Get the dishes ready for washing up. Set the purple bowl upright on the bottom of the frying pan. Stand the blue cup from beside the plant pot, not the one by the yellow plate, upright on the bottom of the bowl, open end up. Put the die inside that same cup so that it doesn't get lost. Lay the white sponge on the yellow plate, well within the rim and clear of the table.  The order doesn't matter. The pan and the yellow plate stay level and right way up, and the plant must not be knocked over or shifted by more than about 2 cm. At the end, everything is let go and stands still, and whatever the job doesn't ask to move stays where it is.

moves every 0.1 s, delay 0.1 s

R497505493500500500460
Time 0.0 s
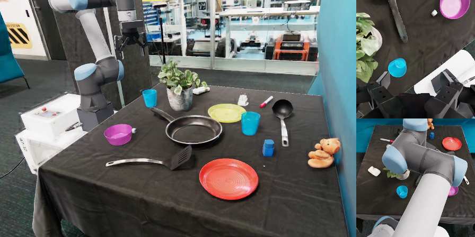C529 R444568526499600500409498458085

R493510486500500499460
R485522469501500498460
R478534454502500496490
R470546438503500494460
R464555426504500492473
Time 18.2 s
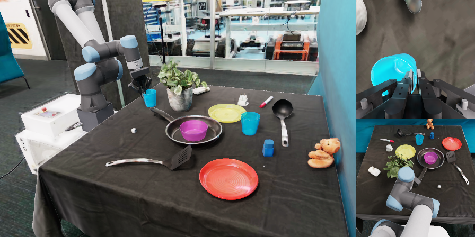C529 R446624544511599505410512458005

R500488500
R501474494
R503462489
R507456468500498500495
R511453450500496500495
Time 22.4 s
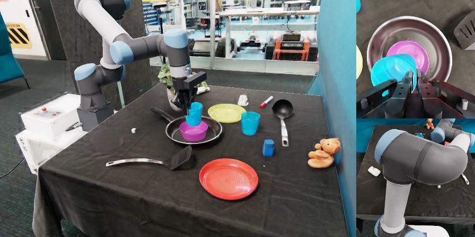C529 R503609458509599508430512430005

R500537499
R500535500
R500529500
R500524501
R499517501
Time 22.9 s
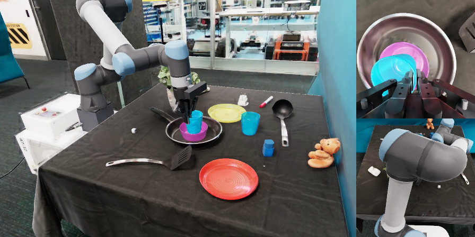C529 R503619458509599507430511430005

R499512501
R499508501501500500517
R500505501501500500517
R500504501501500500517
R500504500501500501517
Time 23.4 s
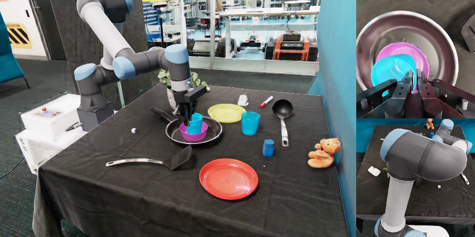C529 R503621458509599508430512430008

R500503500500500501511
hold
hold
hold
R501498500
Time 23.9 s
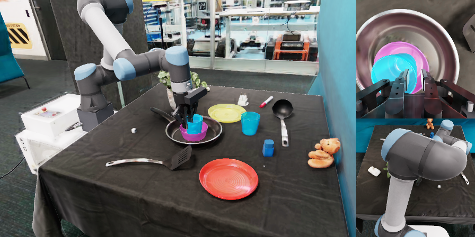C529 R503623458508599508429512430022

R501498500
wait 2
R500492500
R499486499
R496475499
R494465498
R480467503500499500500
R467472508499498500500
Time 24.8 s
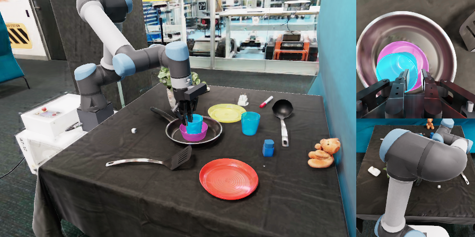C529 R503618458508599508429511430022

R444483517498493501500
R425494526497489501500
R409503533496484502514
R399510537495481503514
R394515540495479504514
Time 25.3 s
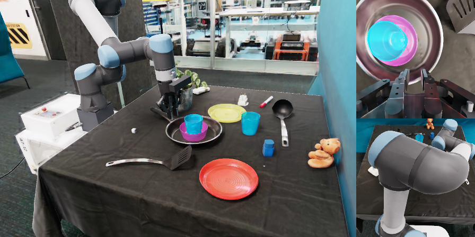C529 R486613463506600506435509424022

R392519541494478504514
R397522539495480504505
R404524537495482503500
R423524530497487502500
R441523524498491502500
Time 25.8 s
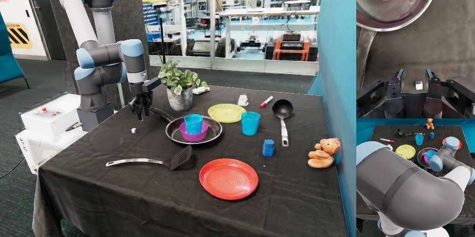C529 R455619474502600502452502412036

R461518516499495501500
R477512510
R487507505
R493503502
R496501501
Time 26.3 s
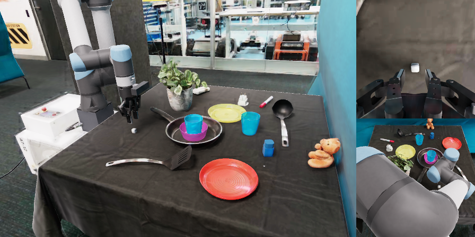C529 R443623478500600501458501409036

R498501501
hold
hold
hold
hold
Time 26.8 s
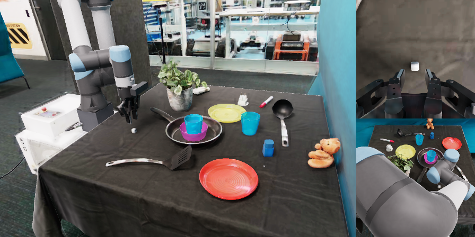C529 R442624478500600500458501409036

hold
R500507500
R500515501500499500500
R500524501500498500500
R500532501
R500532501
R500530501
R500525501
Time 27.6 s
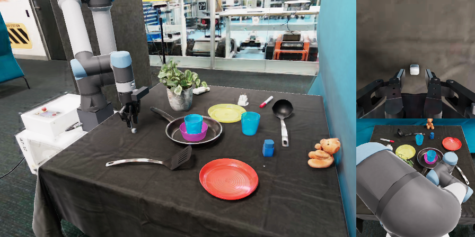C529 R442630478501600500459500409036

R500520501
R500514501
R500509501
R500505501
R500503501
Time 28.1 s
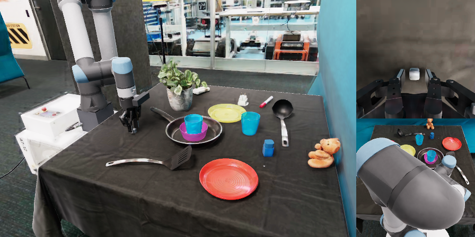C529 R442635478501600500459500409036

R500502500500499500464
R500501500500499500464
R500500500500499500464
hold
R500499500500500500474
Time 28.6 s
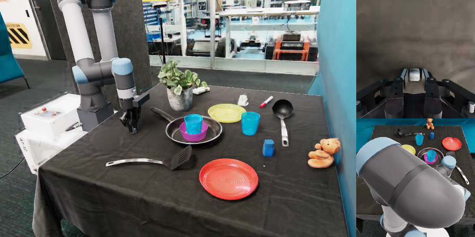C529 R442636479501600500460500408021

R500499500500500500483
R500499500500500500483
R500493500500500500483
R500487500
R510476497
R519466495500499500490
R541459489499494500490
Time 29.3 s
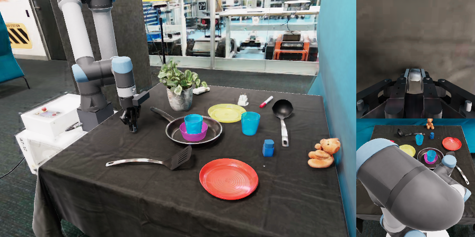C529 R443634479500600501460501408017

R560455484499490500490
R578454480499484500490
R590455477500479500490
R598458476500476500490
R603461476500473500490
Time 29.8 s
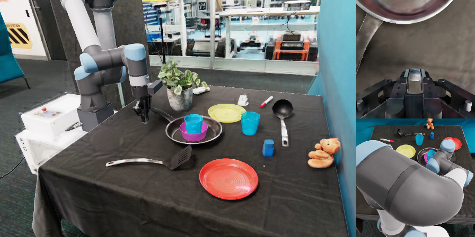C529 R461621474500600500471500404017

R605464476500473500490
R607466475500473500490
R601471477500477500490
R594476478500480500490
R576485483500486500490
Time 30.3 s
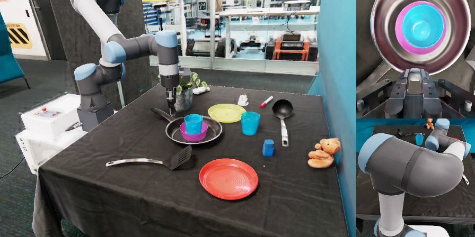C529 R491611467500600501498501400017

R560493487500490500490
R540498492500494500490
R524500495500497500490
R513501498
R507501499
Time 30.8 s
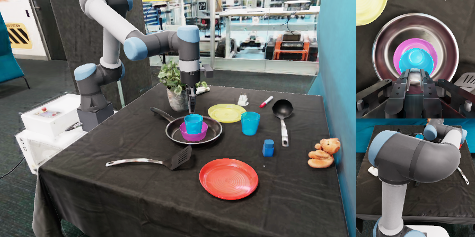C529 R508608464500600501508501400017

R504501499
R502500500
hold
hold
hold
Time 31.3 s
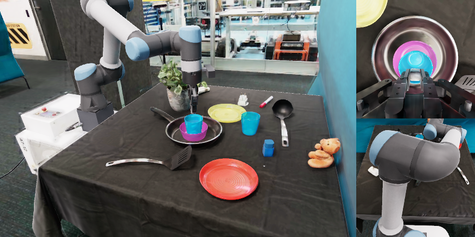C529 R509608463500600501509501400017

hold
R499509500
R498518500
R498530500
R498539500
R499539500
R499536499
R499529499
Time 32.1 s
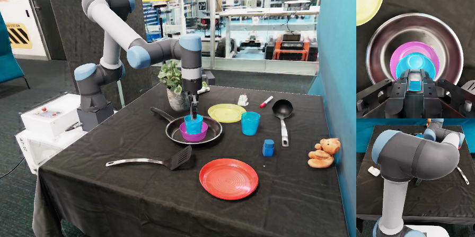C529 R509616464500600500509500400017

R498523500
R498516500
R498511500
R498506500500500500514
R498503500500500500505
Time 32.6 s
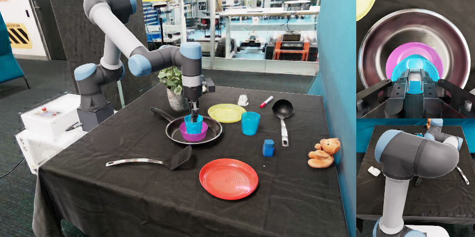C529 R509622464500600500509500400017

R499502499500500500505
R499501499500500500505
hold
hold
hold
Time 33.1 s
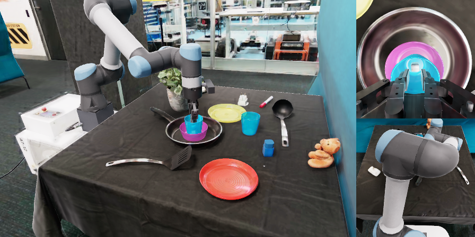C529 R509623463500600500509500400022

hold
R500492500
R500485500
R501471501
R501458501
R509455511
R517456522499499500500
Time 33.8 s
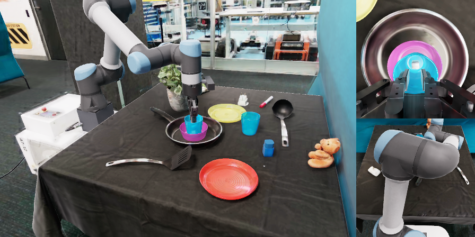C529 R509619464500600501509501400022

R532462543499497500500
R545467561499495501500
R555472577499492502540
R562475587498490502540
R564480595498488503540
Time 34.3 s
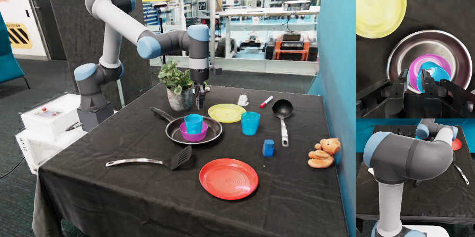C529 R518609477499600500512501401022

R564484599498487503540
R558490605498486503540
R552494609499485504539
R540500613499484504525
R530504616499484504523
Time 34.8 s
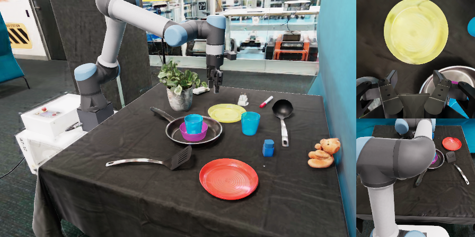C529 R536605507496600498526500403065

R517510618498484504517
R506515619498484504505
R493520618498485504500
R484524617498485504500
R477526615498486504500
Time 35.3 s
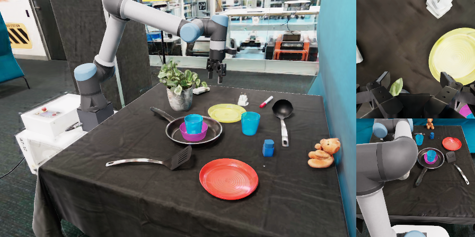C529 R540608542491600496542500409085

R472528614499487503500
R471529607499489503500
R472530601499491502500
R477527580499494501500
R482525562499496500500
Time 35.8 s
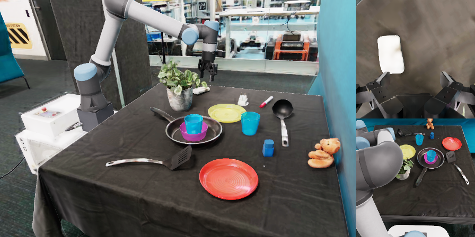C529 R532618574488599494553501415085

R488518541
R493512525
R496507514
R498504507
R499502504
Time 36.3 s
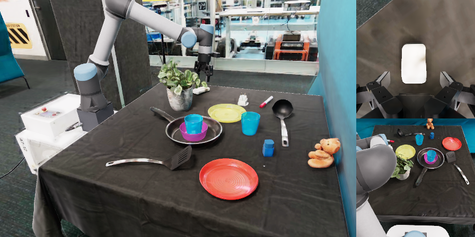C529 R528623586489599493555500417085

R499501502
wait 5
R500508500500499500500
R499517499500497500500
R497529498500496500500
R496538498500495500500
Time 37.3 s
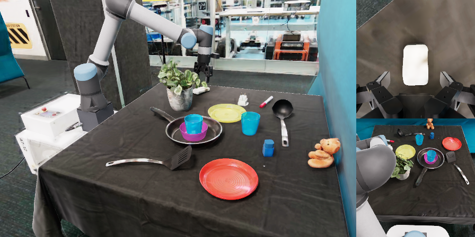C529 R527625587489599492556500417085

R496538497500496500500
R496535497
R497528497
R497522497
R498515498500499501460
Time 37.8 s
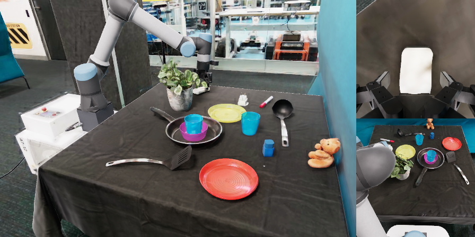C529 R526635587489599492559500419085

R499509498500500501460
R500505498500500500460
R500502498
R500501498500500500460
R500501498500500500460
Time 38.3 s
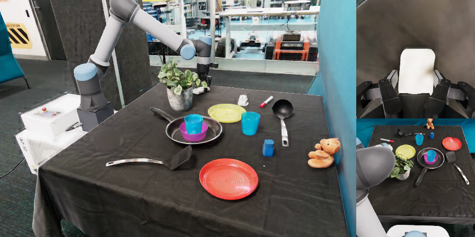C529 R526637586489599492559500419053

R500500498500500500460
R500500499500500500460
R500500499500500500460
R500500500500500500460
R501494501500500500460
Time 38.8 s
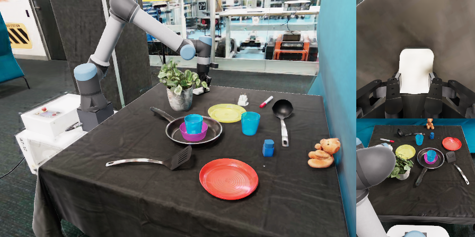C529 R526638586489599492559500419040

R502488501
R506481494
R511473486
R520472465
R528473446
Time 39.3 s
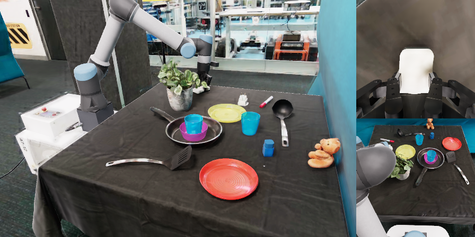C529 R527635585488599492559500419040

R534477427
R538481413
R537485403
R536487398
R532489394
